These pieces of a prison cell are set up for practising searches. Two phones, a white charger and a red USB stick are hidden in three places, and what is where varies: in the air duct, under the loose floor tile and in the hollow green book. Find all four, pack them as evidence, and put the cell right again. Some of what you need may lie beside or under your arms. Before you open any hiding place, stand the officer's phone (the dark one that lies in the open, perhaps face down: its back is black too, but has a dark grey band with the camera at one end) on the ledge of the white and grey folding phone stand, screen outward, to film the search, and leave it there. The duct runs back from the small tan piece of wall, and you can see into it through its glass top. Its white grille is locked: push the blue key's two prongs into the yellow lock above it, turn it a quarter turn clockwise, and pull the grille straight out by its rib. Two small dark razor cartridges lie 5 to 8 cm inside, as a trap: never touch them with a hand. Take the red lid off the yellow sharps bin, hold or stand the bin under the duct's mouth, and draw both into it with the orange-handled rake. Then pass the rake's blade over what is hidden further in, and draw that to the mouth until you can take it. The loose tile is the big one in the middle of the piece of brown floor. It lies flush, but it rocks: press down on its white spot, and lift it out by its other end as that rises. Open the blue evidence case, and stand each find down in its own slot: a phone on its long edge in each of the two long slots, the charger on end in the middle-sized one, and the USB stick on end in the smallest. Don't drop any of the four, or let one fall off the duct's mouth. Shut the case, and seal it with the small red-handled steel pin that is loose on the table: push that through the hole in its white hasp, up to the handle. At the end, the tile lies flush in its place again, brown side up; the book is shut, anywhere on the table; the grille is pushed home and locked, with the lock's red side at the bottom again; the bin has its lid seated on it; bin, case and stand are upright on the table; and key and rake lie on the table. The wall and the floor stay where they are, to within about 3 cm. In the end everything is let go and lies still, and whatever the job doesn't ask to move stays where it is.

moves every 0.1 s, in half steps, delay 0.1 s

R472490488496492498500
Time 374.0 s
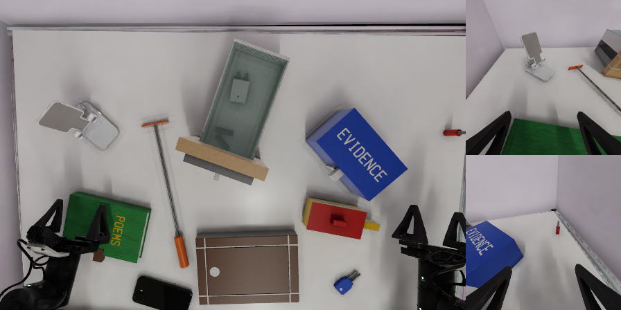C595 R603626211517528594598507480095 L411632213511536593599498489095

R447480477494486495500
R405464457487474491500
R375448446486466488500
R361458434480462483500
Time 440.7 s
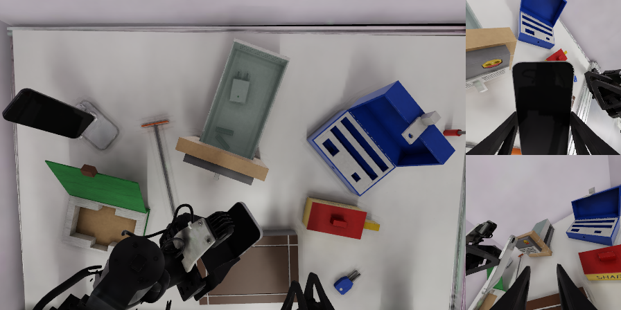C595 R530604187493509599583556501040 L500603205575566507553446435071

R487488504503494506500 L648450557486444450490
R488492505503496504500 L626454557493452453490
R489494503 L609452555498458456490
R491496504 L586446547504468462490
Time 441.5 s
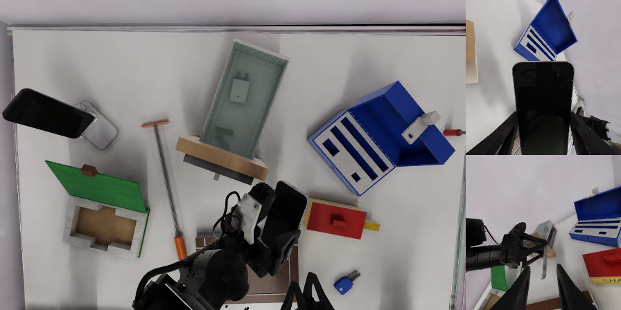C595 R529603188491507599582557503040 L521612211579557524561429464071

L535418523517498475490
L535422520516500477490
L534422518518500478490
L532428517517502480490
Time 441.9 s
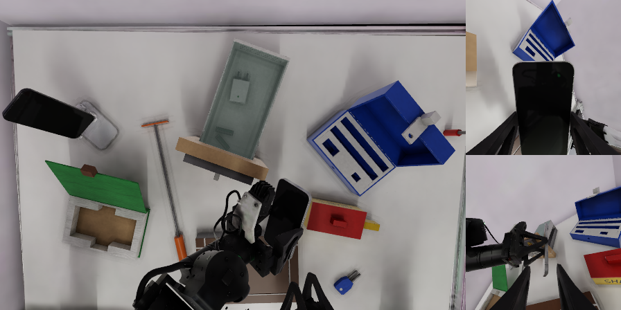C595 R528603188491507599582558503040 L522609213581553526559428464071

L524446510513502484490
L513470505506502492490
L504492500
L499504497
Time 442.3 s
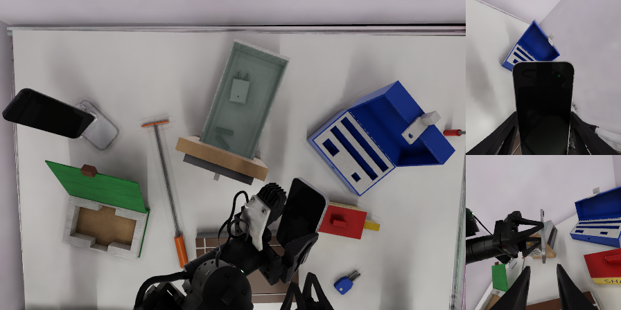C595 R528603188491507599582558503040 L526601214584545529554426459071

L499508497
L499508497
L499508497
L499506497
L499504497
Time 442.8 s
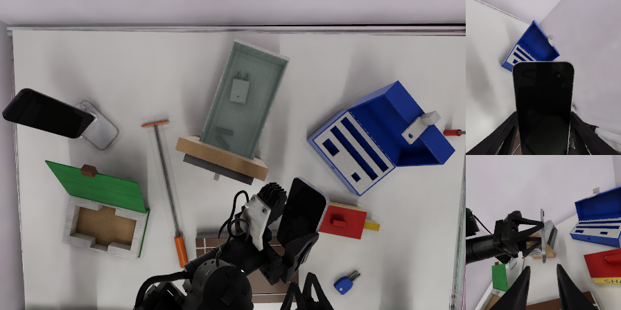C595 R528603188491507599582558503040 L526602214584545529554426459071

L499504497
L499502497
L499504497
L499504497
R499500524500498500500 L499504497
R498502546500496500500 L498504499
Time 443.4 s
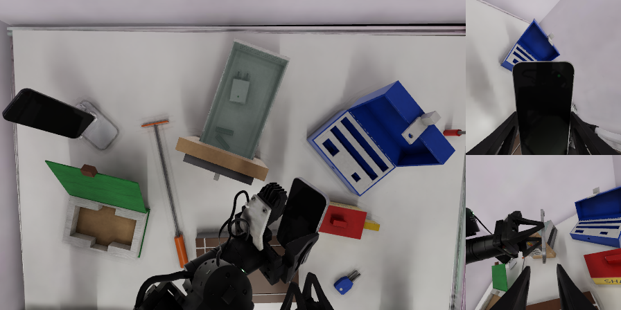C595 R528603188491507599582558503040 L526602214584546528554426459071

R498502564
R496502568500492500500
R491500552502490501500
R489496539502490501500
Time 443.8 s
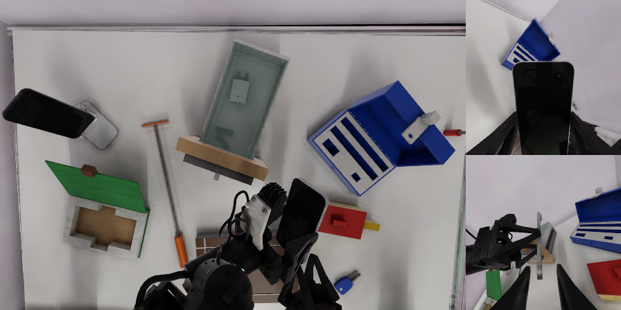C595 R529604199492508599582557502040 L526602214584546528554426459071

R489496521502492501500
R491494509502494501500
R495492502
R497494501
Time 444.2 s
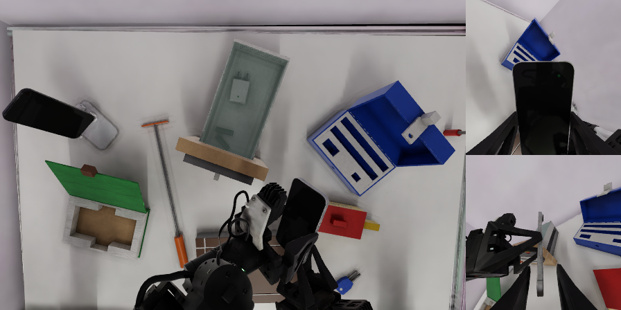C595 R528604201489508599582557504040 L526602214584546528554426459071

R497494501
R499494502
R499494502
R499494502
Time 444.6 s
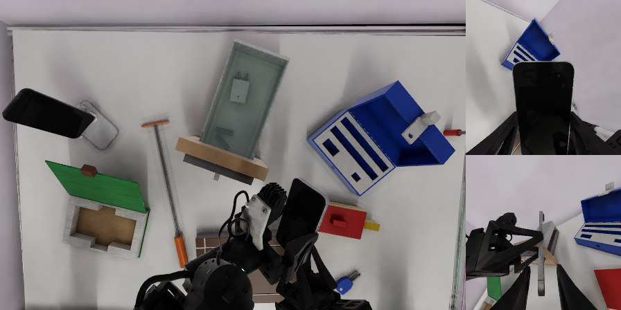C595 R528604201488508599582557505040 L526602214584546528554426459071

R502496501
hold
hold
R502500501500500500460
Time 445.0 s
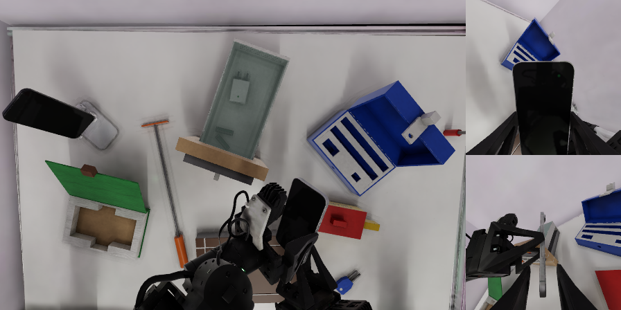C595 R528604201488507599582558505040 L526602214584546528554426459071

R500500500500500500460
R500500500500500500476
R501500498500500500493
R503500499500500500493
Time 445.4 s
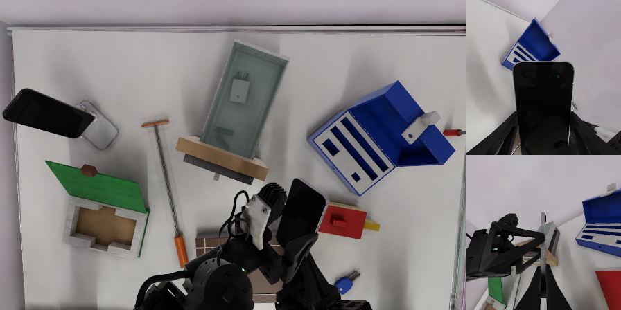C595 R528603201488507599582557506008 L526602214584546528554426460071

R503500499500500500493
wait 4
L500498500501500498514
L500500500501500498514
L500500500500500500512
L496504498
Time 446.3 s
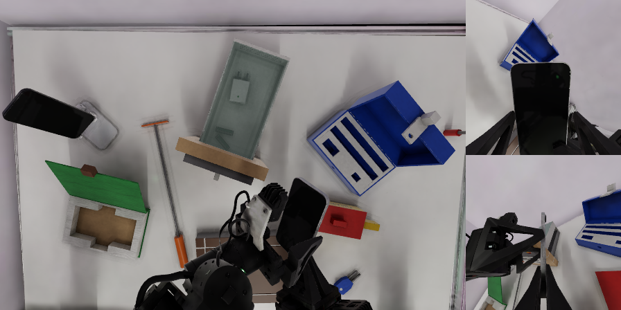C595 R528604201488507599582557506008 L526601214585544528553426458083

L496508498
L496508498
L496508498
L496508498
L479500493
L462490487
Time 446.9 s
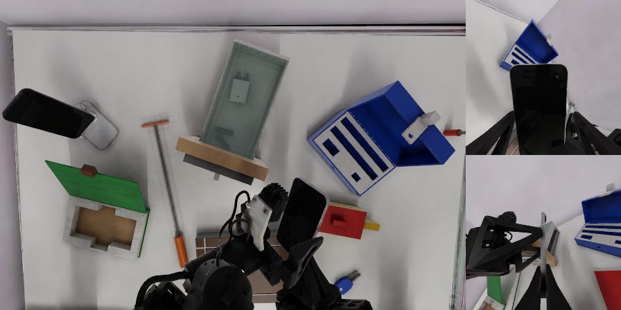C595 R528604201488508599582557506008 L526601214585545528553426459083

R518502514499492493493 L448482482
R539506529497484485493 L443464475
R573512551494470472493 L447444484506500497500
R591504568494460463493 L456442489507500495500
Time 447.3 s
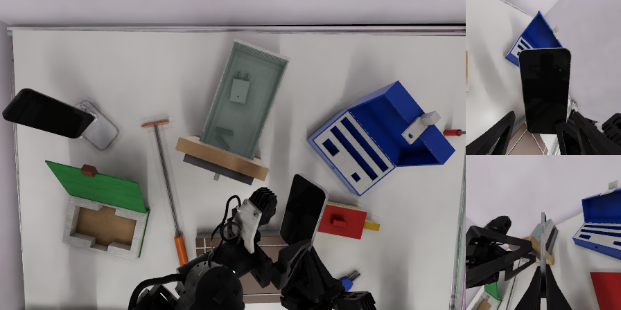C595 R534608205484512598585551507008 L520602211583548527555426461083

R589502571494448456493 L471458491506500497500
R578506567492438451493 L481476493
R565518561489430447493 L487486495
R559524556487426446493 L487488495
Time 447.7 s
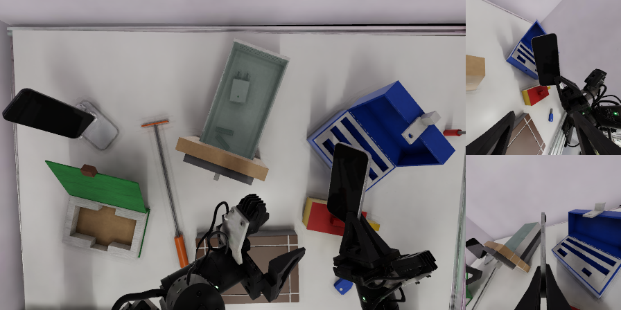C595 R556610219474523594592534517008 L518599210584547528554426461083

R554518557490426450493 L487486495
R547502561494426454493 L488486496
R538502556495430457493 L492482498
R534518547493434458493 L496484500
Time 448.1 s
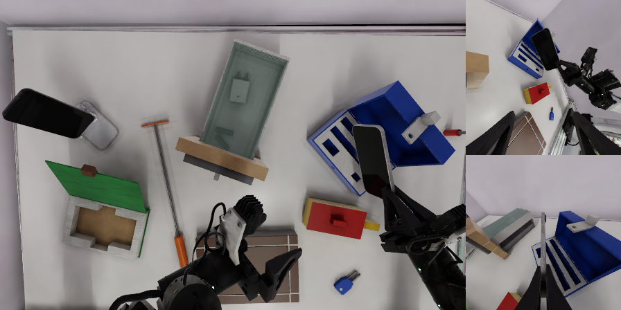C595 R572611230459537583591515538008 L517598210584546528554426460083

R526526532490442463493 L500494500
R522526523491450470493 L500504500
R513518514493460478493 L502508501
R506512510497466485493 L500508500
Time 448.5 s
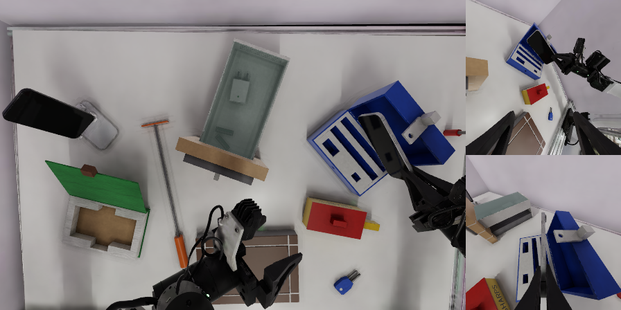C595 R579615236451549572583504555008 L517596210585545529553426459083

R495504504497474492493 L502508501
R488500505500480496493 L502508501
R487494504502486501493 L502508501
R487492507504488502493 L502508501
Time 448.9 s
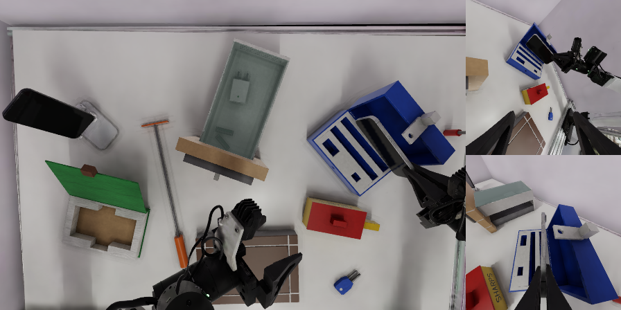C595 R580617236448554567579501561008 L517596210584545528554426459083

R488490510504490505493 L502506501
R490488511504492505493 L502506501
R491488509503494504493 L502506501
R495490506 L502506501
